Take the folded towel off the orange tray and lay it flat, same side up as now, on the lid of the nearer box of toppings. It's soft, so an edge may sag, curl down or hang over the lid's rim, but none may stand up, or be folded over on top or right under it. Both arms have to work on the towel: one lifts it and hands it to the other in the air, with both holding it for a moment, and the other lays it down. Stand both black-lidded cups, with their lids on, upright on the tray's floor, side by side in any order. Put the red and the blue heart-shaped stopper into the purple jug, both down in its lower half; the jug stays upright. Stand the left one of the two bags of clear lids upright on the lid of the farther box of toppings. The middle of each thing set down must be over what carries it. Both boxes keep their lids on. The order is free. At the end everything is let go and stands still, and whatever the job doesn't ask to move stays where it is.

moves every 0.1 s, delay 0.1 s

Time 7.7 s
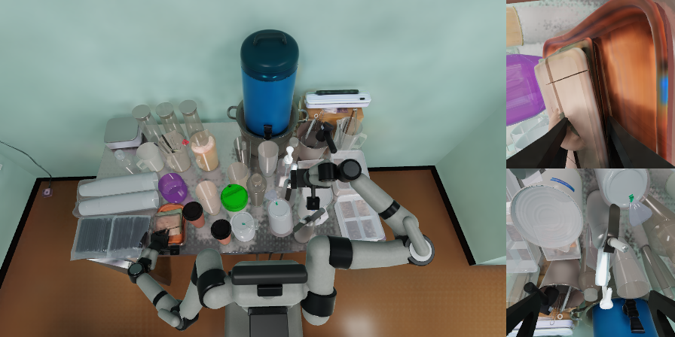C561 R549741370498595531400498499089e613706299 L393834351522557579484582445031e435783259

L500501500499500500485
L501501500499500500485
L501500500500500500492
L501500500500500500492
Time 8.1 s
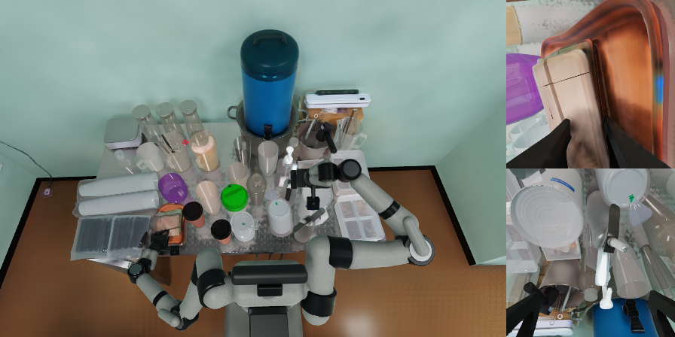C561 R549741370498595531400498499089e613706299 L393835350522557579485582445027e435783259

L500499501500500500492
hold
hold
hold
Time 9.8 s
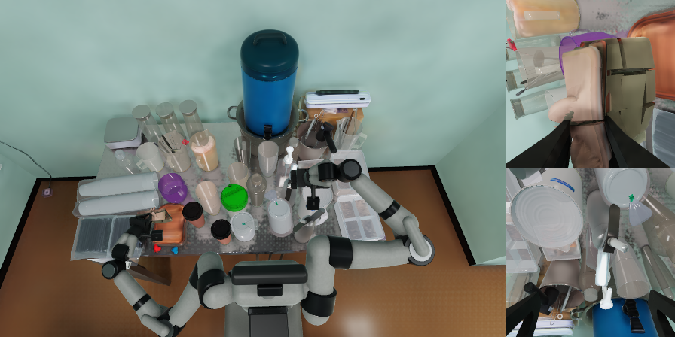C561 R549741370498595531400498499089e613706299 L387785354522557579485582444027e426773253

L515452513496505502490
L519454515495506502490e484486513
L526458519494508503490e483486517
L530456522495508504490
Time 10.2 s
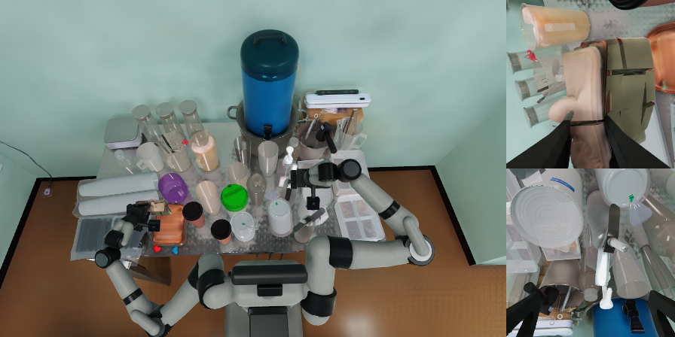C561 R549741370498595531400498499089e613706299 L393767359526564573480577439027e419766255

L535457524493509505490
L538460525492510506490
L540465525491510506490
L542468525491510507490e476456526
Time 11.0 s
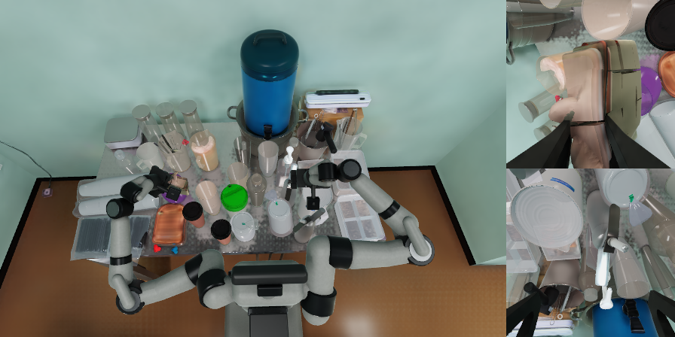C561 R549741370498595531400498499089e613706299 L419743376528583548456556430027e403741272

L531488518492505507490
L531489517492505507490
L531491517492505507490
L532492518492504507490
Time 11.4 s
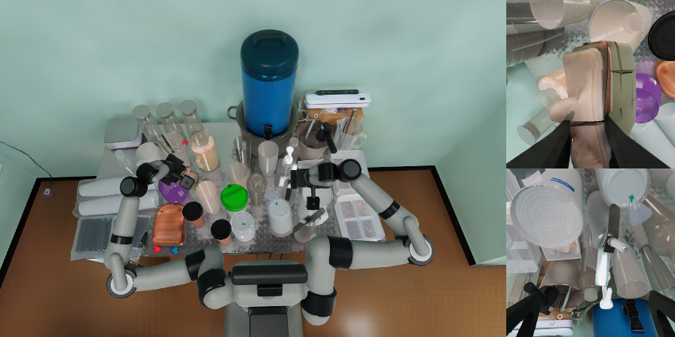C561 R549741370498595531400498499089e613706299 L431741383524591535446542427027e401725283

L531492519492503507490
L531492519493504508490
L532492520492504508490
L532494519492504508490
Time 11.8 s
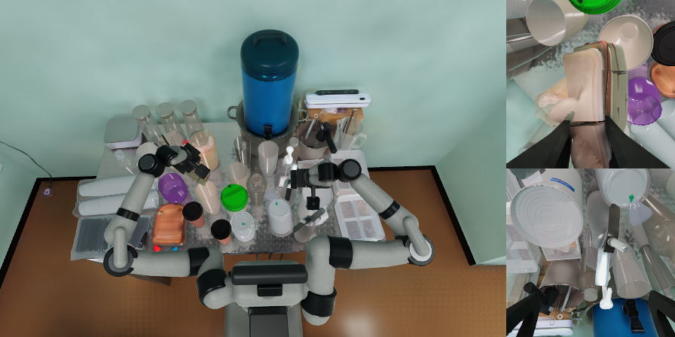C561 R549741370498595531400498499089e613706299 L443739389516597521438526426027e405705295

L530495518493504508490
L527497516494504506490
L522498513494503505490
L518501510495503504490
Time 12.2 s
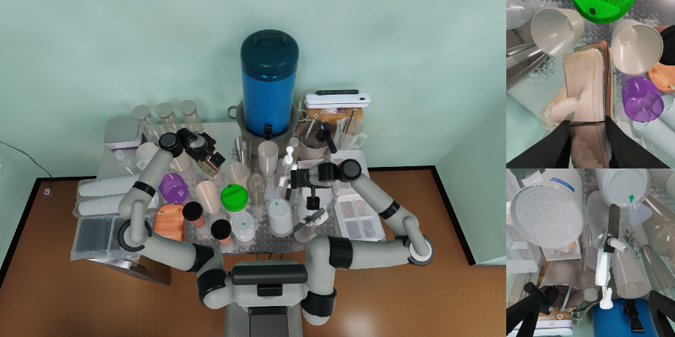C561 R549741370498595531400498499089e613706299 L454736396507599510433512427026e417689307

L514500508496502504490
L508500504498501502490e516485507
L507500503498501501490e515485506
L508497505499501501490
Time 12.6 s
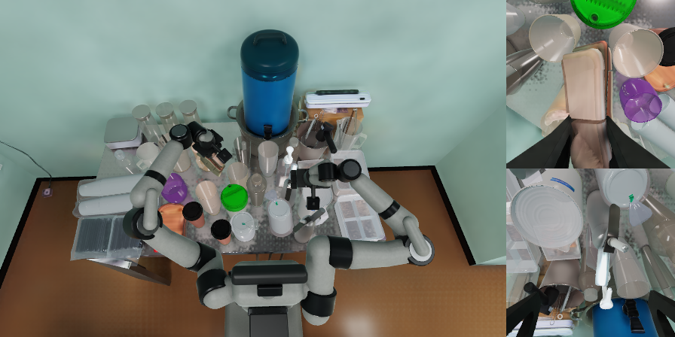C561 R549741370498595531400498499089e613706299 L458737398503600503432504427026e424685313

L512496506499502501490
L510497506499502501490
L508498504
L508500503498502501490
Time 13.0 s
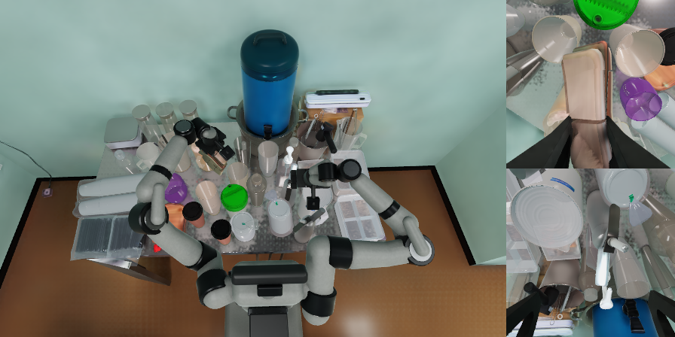C561 R549741370498595531400498499089e613706299 L460736400501600502431502428026e428682315

L507499503e511496506
L505499503
L503499502
L502498502
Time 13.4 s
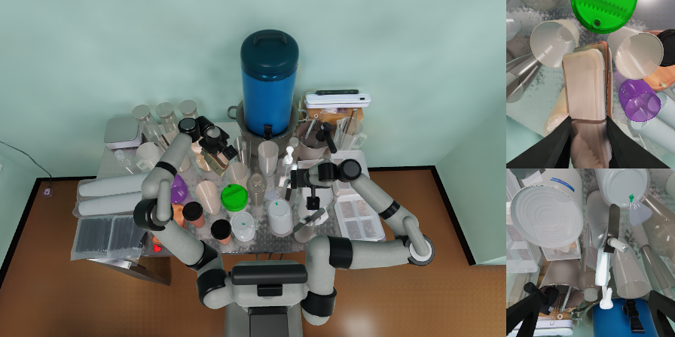C561 R549741370498595531400498499089e613706299 L463737400499600498430498429026e432681317

L502497502
L502497502
L502498502
L501498502
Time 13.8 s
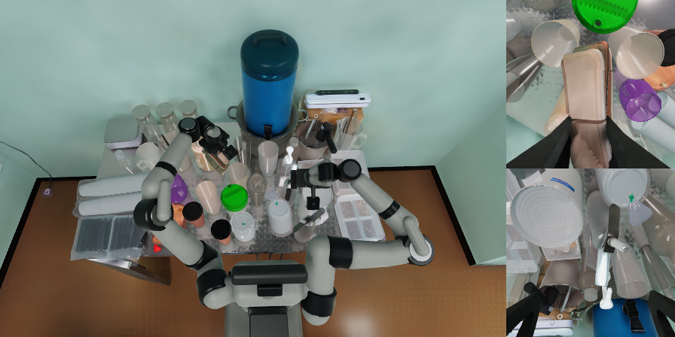C561 R549741370498595531400498499089e613706299 L463737400499600499430499429026e432681317

hold
hold
hold
hold
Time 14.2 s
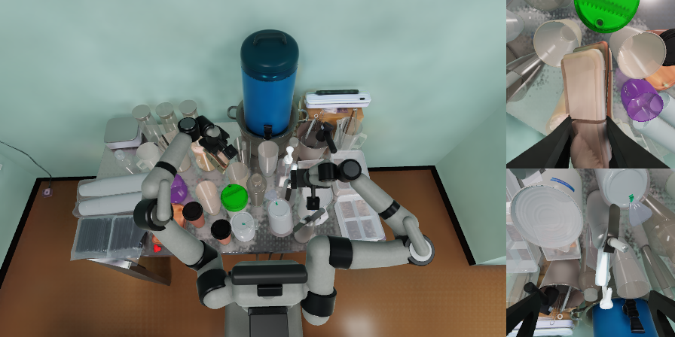C561 R549741370498595531400498499089e613706299 L463736401500600500430500429026e432681317

hold
hold
hold
hold
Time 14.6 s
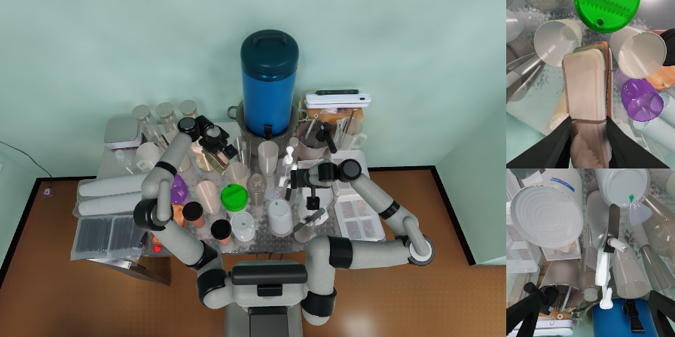C561 R549741370498595531400498499089e613706299 L463736401500600500430500429026e432681317

hold
hold
hold
hold
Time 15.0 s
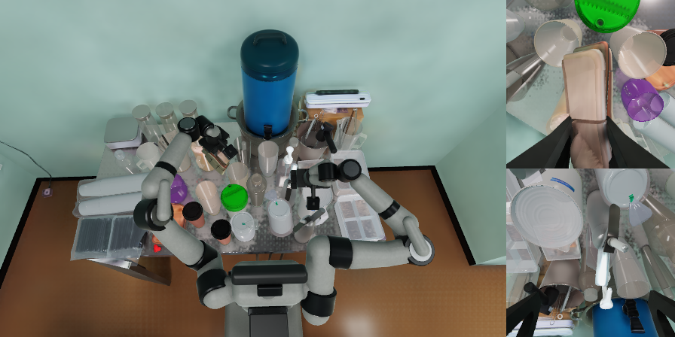C561 R549741370498595531400498499089e613706299 L463736401500600500430500429026e432681317

hold
hold
hold
hold
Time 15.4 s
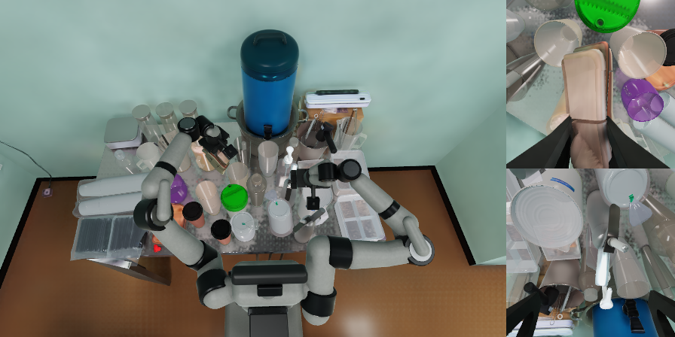C561 R549741370498595531400498499089e613706299 L463736401500600500430500429026e432681317

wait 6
R500500501e500500500
R498502503501500501500e500501501
R496504507502500502500e500503503
R494505512504500502500e499505505
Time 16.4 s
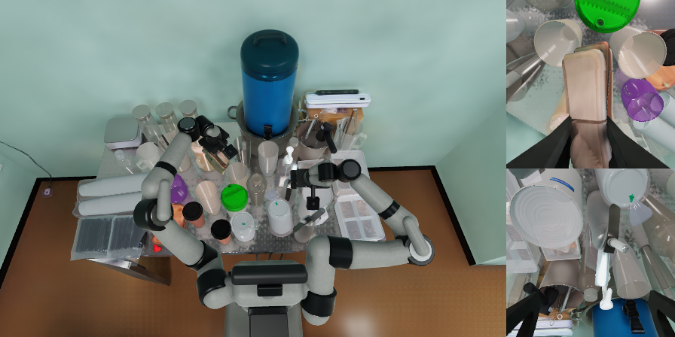C561 R549741370498595531400498499089e613706299 L463736401500600500430500429026e432681317

R492506515505501503500e499507506
R489505518506501504500e498507507
R486507520507500504500e497508509
R483507523509499505500e496509510
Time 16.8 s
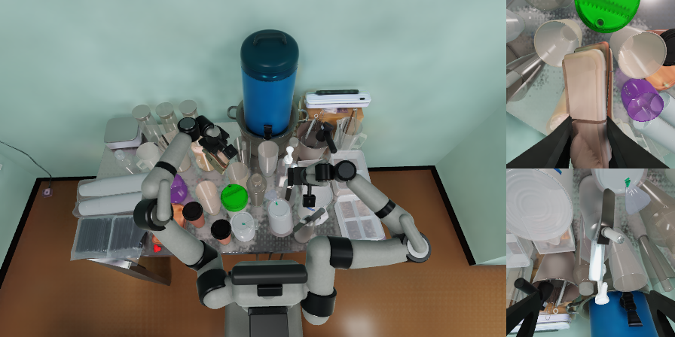C561 R545745376494592538400494499089e613709301 L463736401500600500430500429026e432681317

R481505524510498505500e496509511
R478505524510497505500e495510512
R474504524511495505500e494510513
R471503524513494505500e493509514
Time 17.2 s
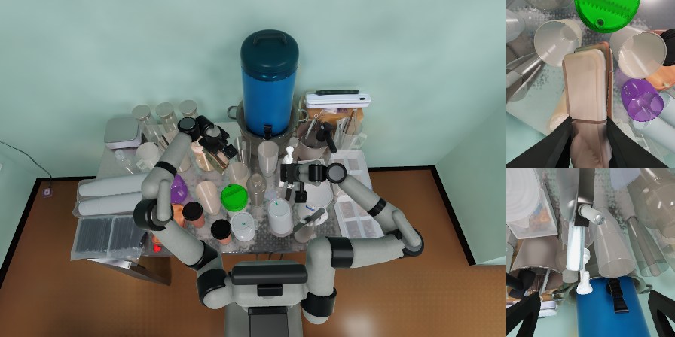C561 R537748385487586549401488494089e611713306 L463736401500600500430500429026e432681317

R468501522514493505500e492509514
R465499519514491505500e491509514
R462498517514490504500e490508515
R460496513514489504500e489508515
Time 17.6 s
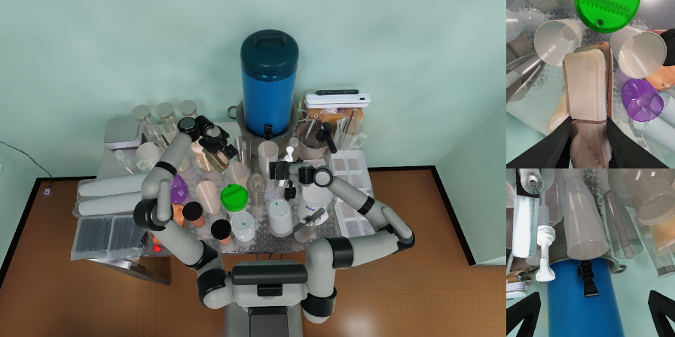C561 R525750393475574562403484481089e608716311 L463736401500600500430500429026e432681317

R457494508514487504500e489507515
R456493504514486503500e489506514
R456494500514485503500e488505514
R456492496514485503500e489504512
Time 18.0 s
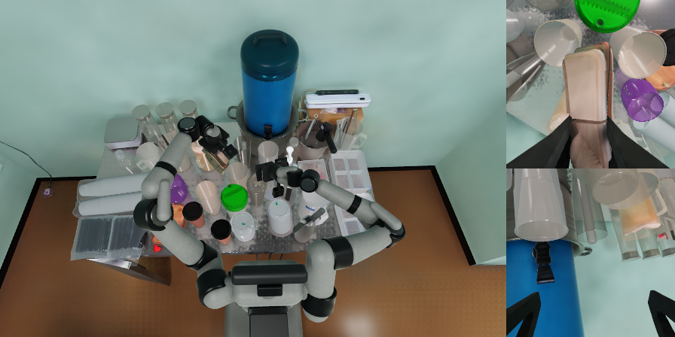C561 R508749396460560569409486460089e603719316 L463736401500600500430500429026e432681317

R458493492513485502500e489504512
R460493489512485501500e489503511
R464494487511486501500e490502510
R468494486510487501500e491502508
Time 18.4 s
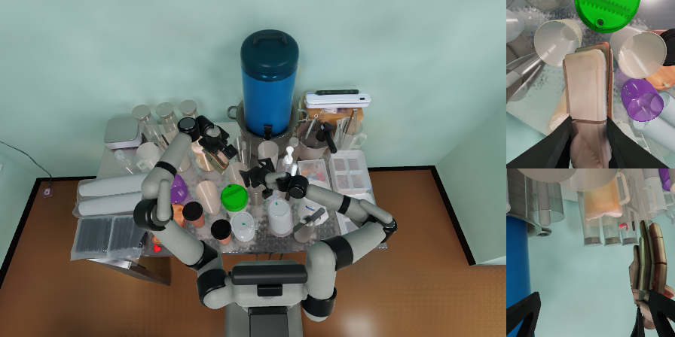C561 R492748392444547568420492440089e599721320 L463736401500600500430500429026e432681317

R472495487508488501500e492501507
R478496489507490500500e493501506
R484497491505493500500e495500504
R490498494503496501500e497500503
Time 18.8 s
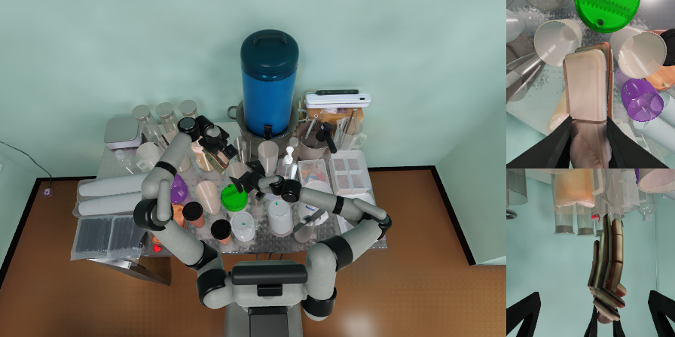C561 R482747386434540564430499428089e596722323 L463736401500600500430500429026e432681317

R495499498e498500502
R498499500
hold
R498499500
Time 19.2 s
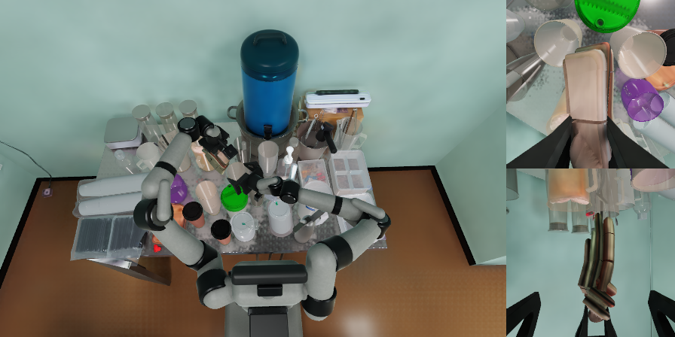C561 R481747385432538563432499427089e596722323 L463736401500600500430500429026e432681317

R498499500
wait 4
R496502502
R493503505
R486507511
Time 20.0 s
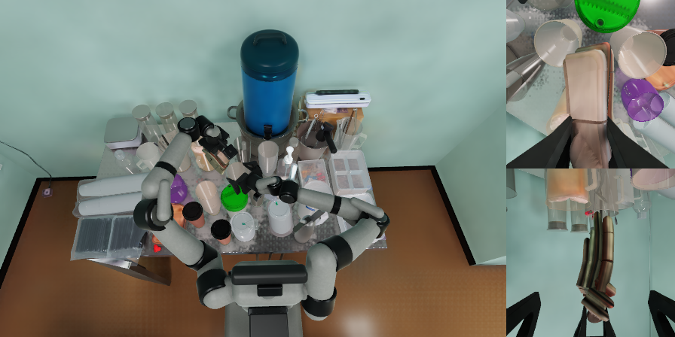C561 R479747386432538563432499427089e594722324 L463736401500600500430500429025e432681317

R480511515
R477512516
R479511513e479507515
R487509509
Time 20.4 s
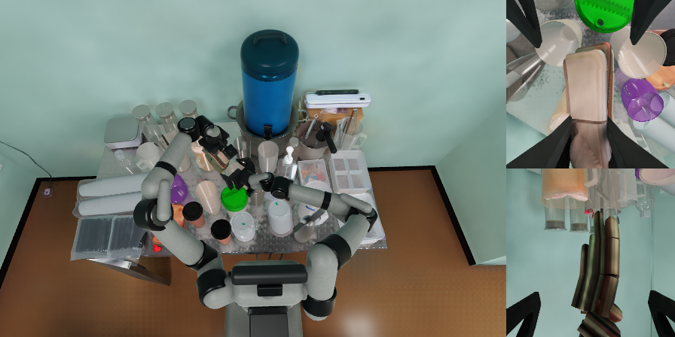C561 R473749392432537563432500427089e588726329 L463736401500600500430500429025e432681317

R490507507
R489502508
R490503509
R492503506
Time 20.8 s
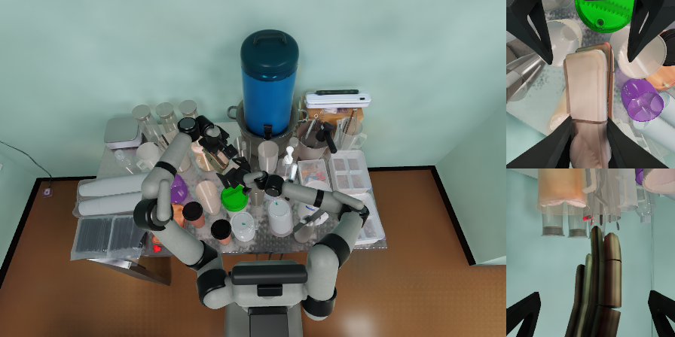C561 R468753395432538563432499427089e583728333 L463736401500600500430500429025e432681317

R494503505
R497501503
R498501503
R497502503
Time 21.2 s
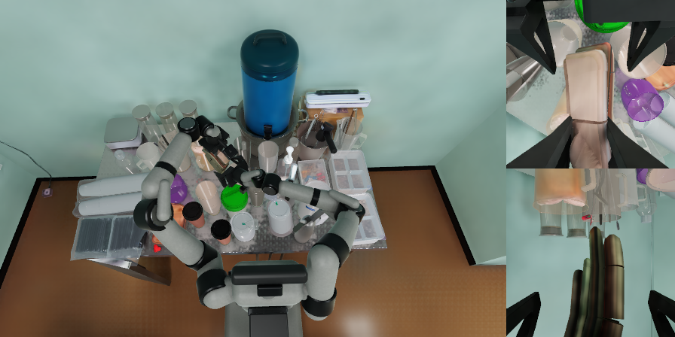C561 R465754397432538562432500426089e580729334 L463736401500600500430500429025e432681317

R496503504
R495503504
R497503503
R499502501499500499495
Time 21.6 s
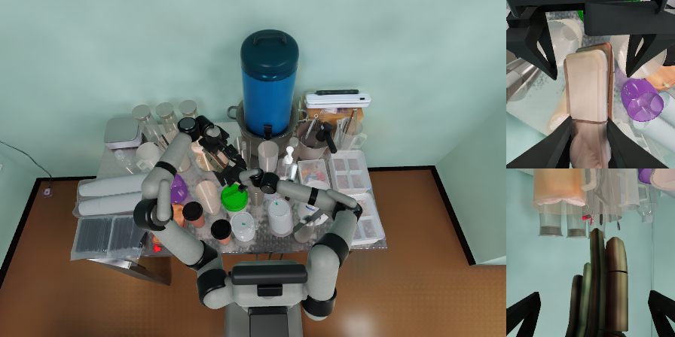C561 R464755399432538563432500426089e578729335 L463736401500600500430500429025e432681317

R500501500499500499495
R501501500500500500492
R501501500500500500492
R501501500499500500492
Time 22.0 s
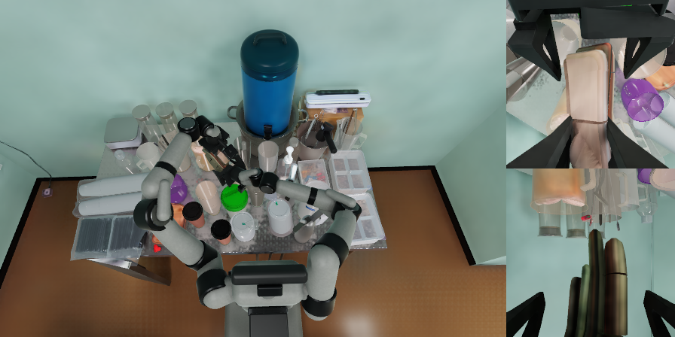C561 R463755399432538562433500426079e578730335 L463736401500600500430500429025e432681317

R501501500500500500492
R501500501500500500492
R500501500500500500492
R500500500500500500492
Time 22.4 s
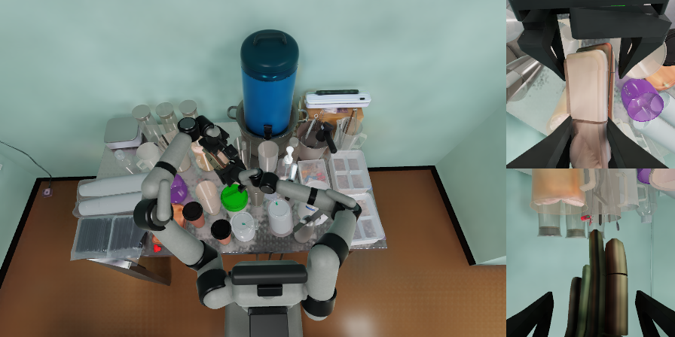C561 R463755399431538562433500426067e578730335 L463736401500600500430500429025e432681317

R501500500500500500492
R500500500500500500492
R500500500500500500492
R500500500500500500492
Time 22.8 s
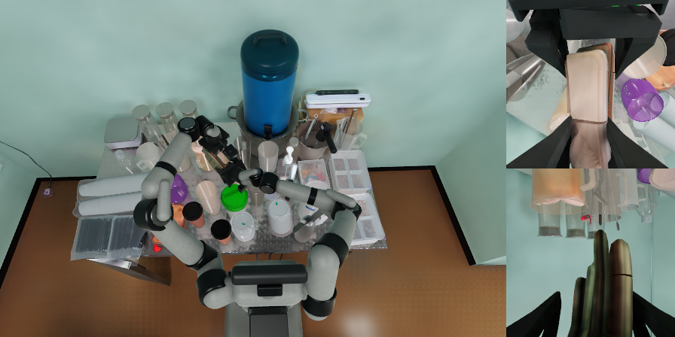C561 R463755399431538562433500426053e578730335 L463736401500600500430500429025e432681317

R500500500500500500492
R500500500500500500492
R500500500500500500492
R500500500500500500492
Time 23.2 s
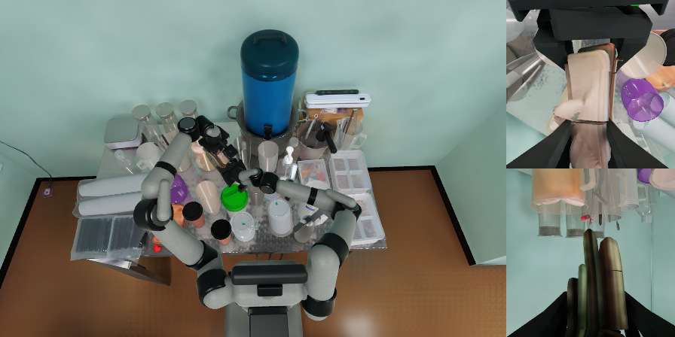C561 R463755399431538562433500426041e578730335 L463736401500600500430500429025e432681317

R500500500500500500492
R500501500500500500492
R500501500500500500492
R500500500500500499495
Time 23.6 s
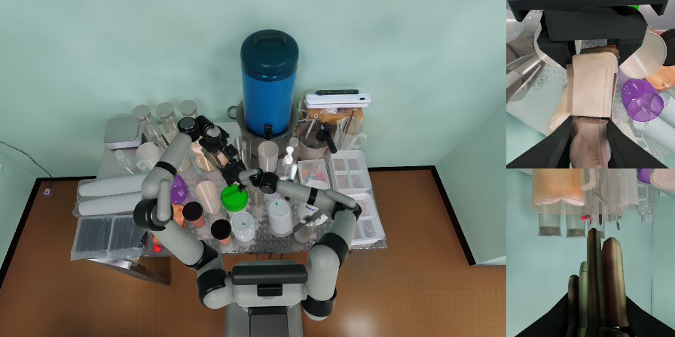C561 R463755399431538562433499426035e578730335 L463736401500600500430500429025e432681317

R500500500500500500495
R500501500500500500506
hold
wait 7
L500500500500500501522
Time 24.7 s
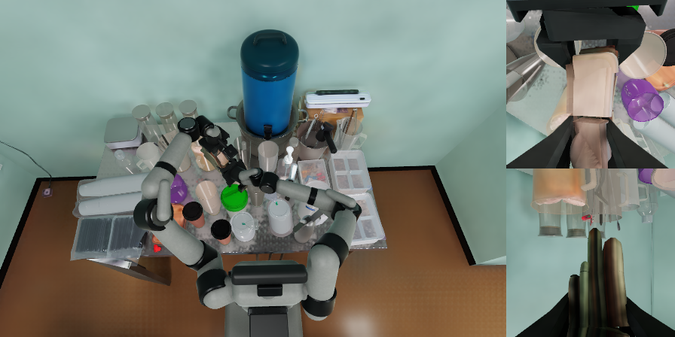C561 R464755399432538562432500426035e578730335 L463736401500600500430500429025e432681317

L500500500500500501522
L501500500500500500516
hold
hold
